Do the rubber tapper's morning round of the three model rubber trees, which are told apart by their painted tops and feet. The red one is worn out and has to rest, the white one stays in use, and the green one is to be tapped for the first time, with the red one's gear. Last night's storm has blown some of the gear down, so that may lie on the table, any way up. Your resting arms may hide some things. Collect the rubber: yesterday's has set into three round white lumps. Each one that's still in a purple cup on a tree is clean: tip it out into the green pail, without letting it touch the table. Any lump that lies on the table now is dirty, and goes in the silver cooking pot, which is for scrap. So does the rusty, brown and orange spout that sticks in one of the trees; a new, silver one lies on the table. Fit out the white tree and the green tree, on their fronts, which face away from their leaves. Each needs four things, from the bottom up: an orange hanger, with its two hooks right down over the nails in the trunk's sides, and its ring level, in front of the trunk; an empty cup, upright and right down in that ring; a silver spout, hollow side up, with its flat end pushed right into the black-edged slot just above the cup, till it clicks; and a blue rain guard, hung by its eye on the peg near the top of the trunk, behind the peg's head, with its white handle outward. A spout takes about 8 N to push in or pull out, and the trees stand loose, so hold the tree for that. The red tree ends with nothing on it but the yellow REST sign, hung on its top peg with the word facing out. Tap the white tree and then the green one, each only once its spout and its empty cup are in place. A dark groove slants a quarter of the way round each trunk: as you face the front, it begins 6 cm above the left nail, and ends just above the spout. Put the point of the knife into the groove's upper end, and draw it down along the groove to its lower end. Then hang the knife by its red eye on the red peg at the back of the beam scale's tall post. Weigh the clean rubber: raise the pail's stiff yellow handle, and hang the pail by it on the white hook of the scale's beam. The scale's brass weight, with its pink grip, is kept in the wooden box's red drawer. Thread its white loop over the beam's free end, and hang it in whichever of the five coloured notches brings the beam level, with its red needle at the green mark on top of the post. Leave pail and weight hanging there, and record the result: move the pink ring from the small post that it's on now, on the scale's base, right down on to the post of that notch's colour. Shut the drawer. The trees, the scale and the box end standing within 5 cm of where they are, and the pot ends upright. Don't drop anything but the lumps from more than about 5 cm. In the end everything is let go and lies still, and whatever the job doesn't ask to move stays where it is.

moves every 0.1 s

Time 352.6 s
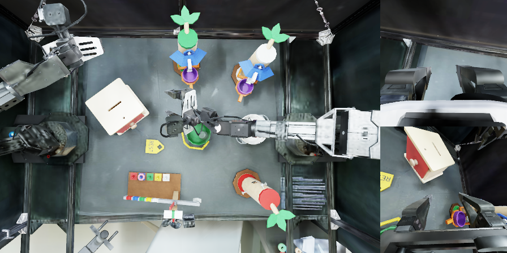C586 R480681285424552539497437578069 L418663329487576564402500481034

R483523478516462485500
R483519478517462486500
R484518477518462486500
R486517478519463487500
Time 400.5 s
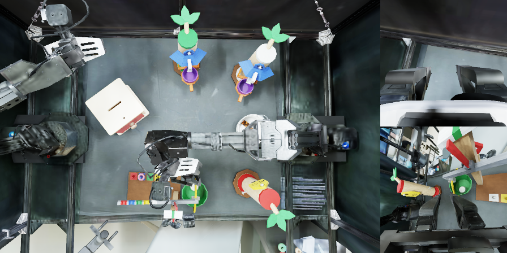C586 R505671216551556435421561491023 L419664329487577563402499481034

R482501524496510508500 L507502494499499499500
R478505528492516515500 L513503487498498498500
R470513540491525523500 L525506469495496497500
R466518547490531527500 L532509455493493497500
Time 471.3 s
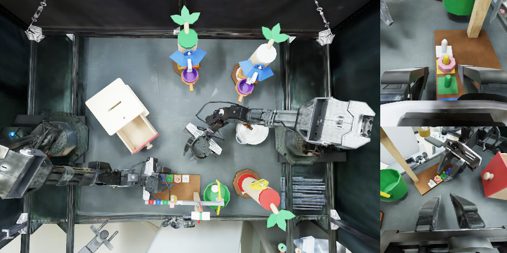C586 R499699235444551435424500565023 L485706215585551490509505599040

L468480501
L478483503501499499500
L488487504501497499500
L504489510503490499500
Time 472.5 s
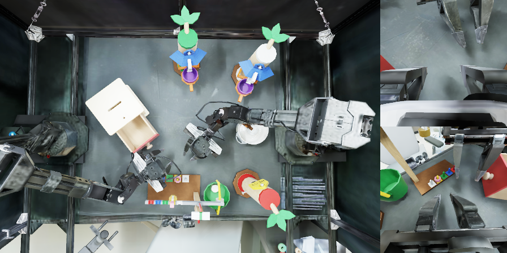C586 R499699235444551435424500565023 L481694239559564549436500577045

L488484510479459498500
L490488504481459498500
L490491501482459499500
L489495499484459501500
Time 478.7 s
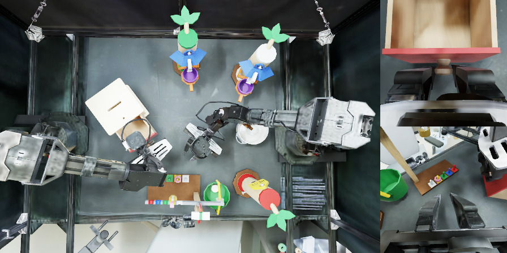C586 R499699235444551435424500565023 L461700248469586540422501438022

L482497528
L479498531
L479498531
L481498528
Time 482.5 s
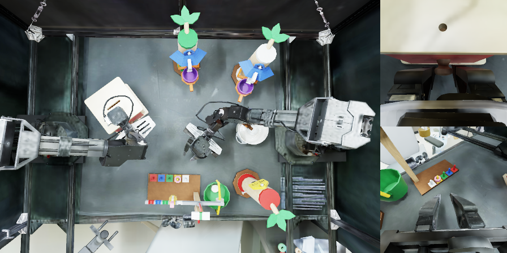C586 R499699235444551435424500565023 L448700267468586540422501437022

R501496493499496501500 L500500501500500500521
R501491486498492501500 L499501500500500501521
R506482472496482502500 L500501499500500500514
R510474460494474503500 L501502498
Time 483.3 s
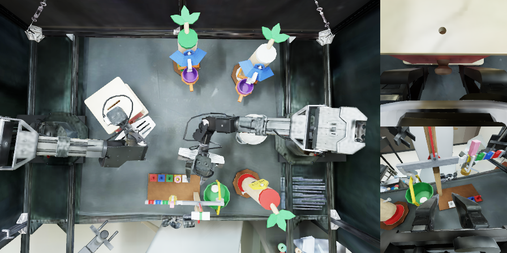C586 R505683213483538409402500519033 L448697266468585541422501437042

R508486475496482501500 L517464478
R504493482497488500500 L517462478
R501498491499494500500 L498459484
R499498496 L478457490
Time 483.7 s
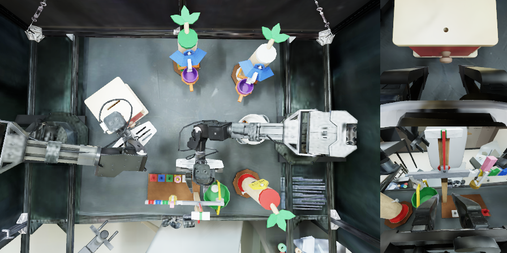C586 R507681207495535407400500505033 L449683261469586541422501438042

R499499498 L469459495499501500500
R498499499 L465464497
R499498500 L474476497
R500497501 L483484498499500500500
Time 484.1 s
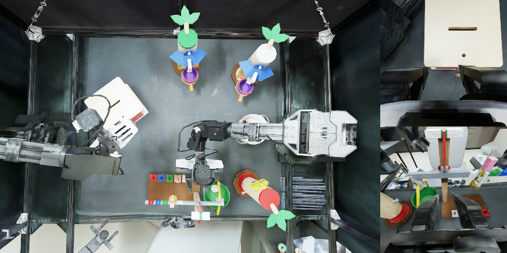C586 R507681207496536407400500504033 L439671261469586541422501438042

R499498501 L492494498
R499498501 L497499497
R499498499 L500502497
R499498499 L501502496
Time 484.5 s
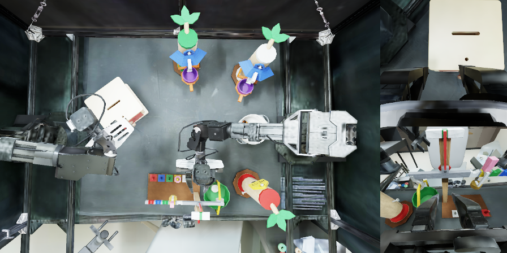C586 R507681207496536407400500504033 L437669261469586540422501437042

R499498500 L501502497
R498498501 L501502498
R499498500 L502502498
R498498500 L502502498
R499498500 L501502498
R499498500 L501502498
R498498500 L501502498
R499498500 L501501498
L502501498
R498498500 L501501498
R498498500 L502502497
R498498501 L501502498
R499498501 L502501498
L502501498
R498498500 L502501498
L502501498
R498498500 L502501498
R498499501 L501501498
L502501498
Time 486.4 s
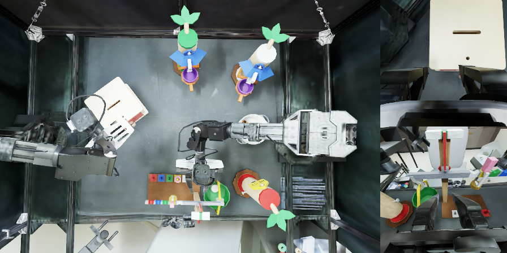C586 R507680207496536407400500504033 L437670261468586540422501438042

L501501499
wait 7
R501504494
R501505488499501499500
R502508482
R503509479
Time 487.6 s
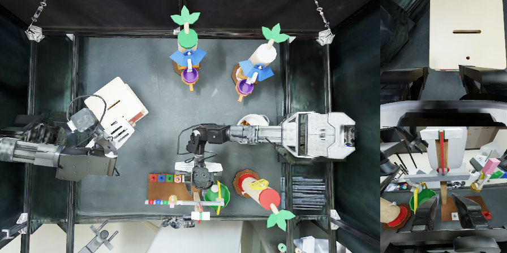C586 R506681204495535406400500505033 L437670261468586540422500438042

R503510480
R503509483
R502507487
R502506489
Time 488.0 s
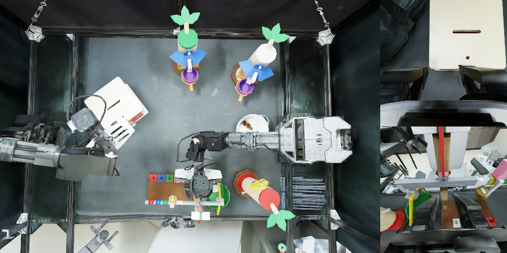C586 R506683198495535406400501505033 L437670260468586540422500438042

R502505493
R502503496
R501502499
R502502499
R502502499
R501501499
hold
R502501499
R502502500
R501501499
R502502499
R502502499
hold
R502501499
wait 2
R502501499
R502501499
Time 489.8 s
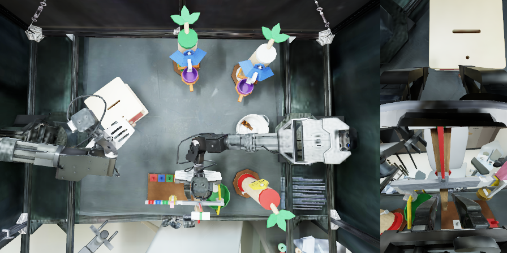C586 R506684197495535406400501505033 L437670260469586540422501438042

R502501499
hold
hold
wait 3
R500499500500500501474
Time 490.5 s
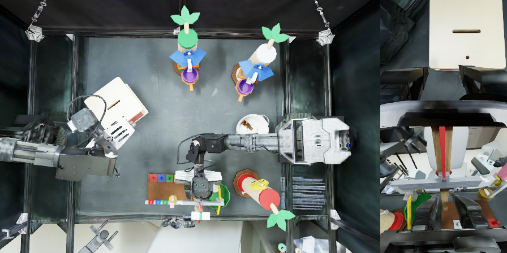C586 R507684197495535406400501505028 L437670260469586540422501438042

R499499501500501501474
R499498501500500500485
R499499501500500500490
R498498501500500500490
R498498501500500500490
R496499502
R493498504500501501490
R492498504
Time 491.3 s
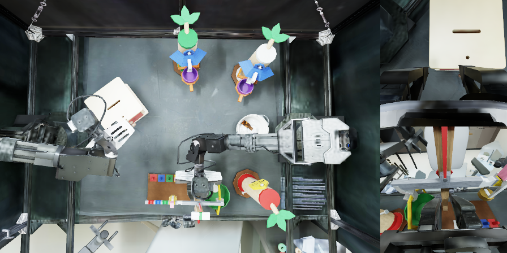C586 R507684197496535406400500505018 L437670260469586540422501438042

R490498504
R487498505
R485499506
R484499507
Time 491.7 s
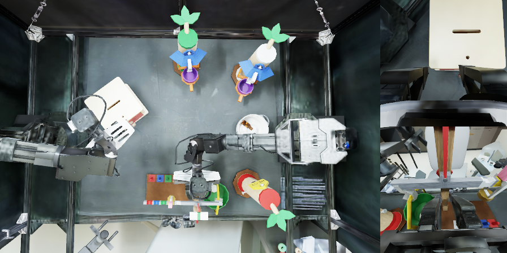C586 R505684197497535406400500503018 L437670260469586540422501438042

R482498508
R481497508
R481498510
R481498510500503500490
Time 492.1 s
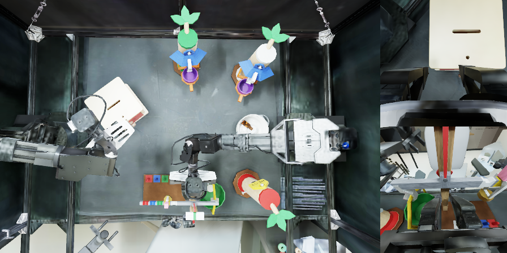C586 R502684197498535406400500502018 L437670260469586540422500438042

R480497511500503500490
R480498512500504500490
R479497513500504500490
R479497513500504500490
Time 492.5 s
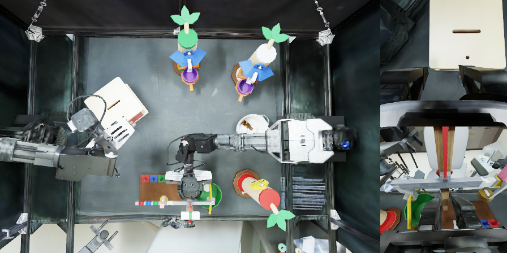C586 R499684197498535406400500502018 L437670260469586540422500438042

R480498513500504500490
R480497513500504500490
R479497514499504500490
R480497514500504500490
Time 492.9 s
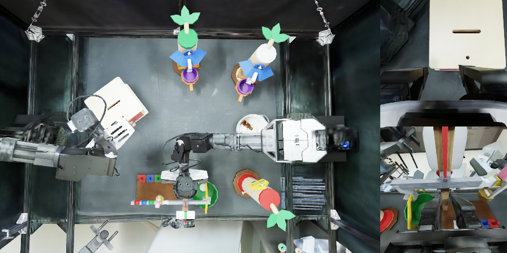C586 R496684198499535406400500502018 L437670260468586540422500438042

R479497514500504501490
R480497515500504500490
R479497515500504501490
R480497515500504501490
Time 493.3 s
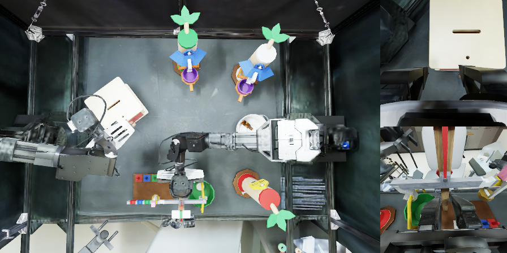C586 R493684198499535406400500501018 L437670260468586540422500438042

R480497515500504501490
R482496515500505500490
R483496515500505500490
R483497515500505500490
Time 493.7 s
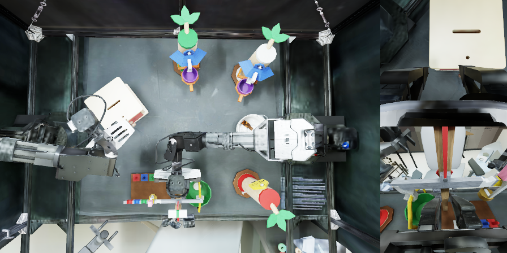C586 R490684199499535406400500501018 L437670260468586540422500438042

R484496515500504501490
R486498514500504500490
R488500512500504500490
R488499512500504500490
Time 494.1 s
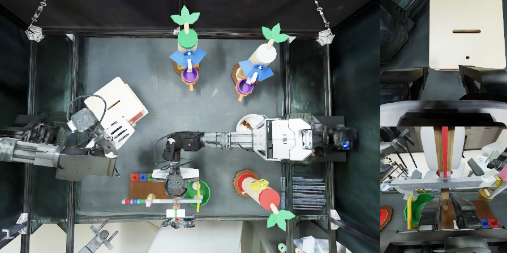C586 R489684199499535406400500501018 L437670260468586540422500438042

R489499512500504499490
R489499512500504500490
R490499511500504500490
R490499512500504500490
R490499512500504500490
R490499512500504500490
R489498512500504500490
R492498510500503500490
R495498508
R495498507
R495498507
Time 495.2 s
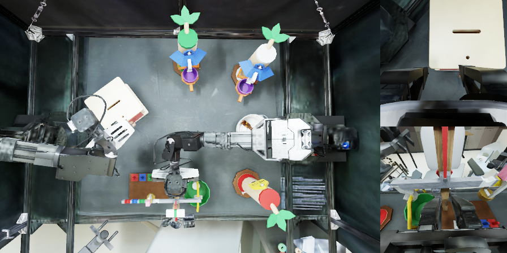C586 R489684199499534406400500501018 L437670260468586540422500438042

R495497507500502500519
R495498507500502500519
R495498506500502500513
R496498505
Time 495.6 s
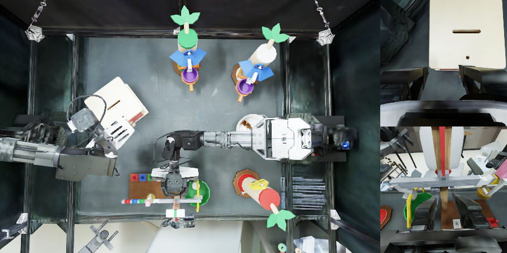C586 R488684200498535406400500502035 L437670260468586540422500438042

R496498504
R496498504
R495492512500502501500
R493486519
R495484526
R495481530
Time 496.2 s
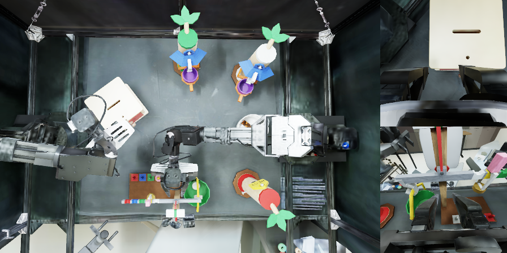C586 R488683205498534406400501503035 L437670260468586540422500438042

R496480531501501503500
R497479531501501504500
R497477532501501503500
R498477534
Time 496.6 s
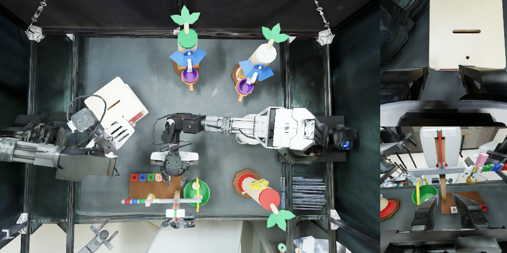C586 R488680214497535406400501503035 L437670260468586540422500438042

R497475538
R498475541500500503500
R499481531
R500488520500499501500
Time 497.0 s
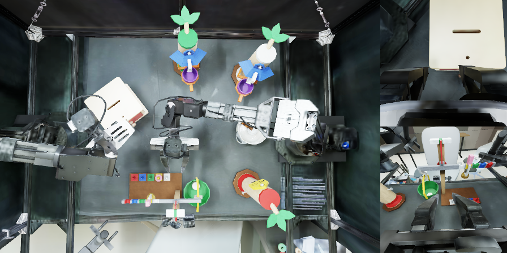C586 R488676225497534406400501503035 L437670260468586540422500438042

R500492510
R499493505
R497495503
R497495503
R497496503
R498496503
R497495503
R497495503
R498496503
R498496502
R498495503
R497496503
R498495503
R498496503
R498496503
R498496503
R498496503
R498496503
R497496503
R498495503
R497495503
R498496503
R498495503
R498496502
R498496503
R498495502
